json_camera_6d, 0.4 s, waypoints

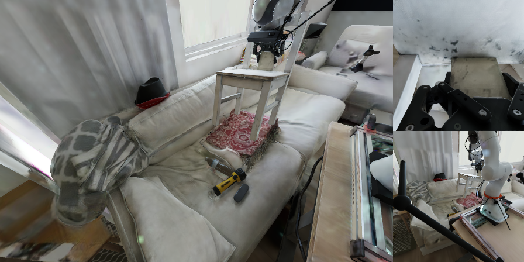R 385 -374 761, 27 63 73, -71 -37 59, 85. Camera 825, -7 -72 -69
{"arm": {"position": [0.385, -0.374, 0.761], "rotation": [-0.645, 0.681, -0.346, -0.714, -0.375, 0.591], "gripper": 0.085}}

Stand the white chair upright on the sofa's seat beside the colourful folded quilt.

{"arm": {"position": [0.447, -0.440, 0.762], "rotation": [-0.616, 0.703, -0.354, -0.748, -0.382, 0.542], "gripper": 0.045}}
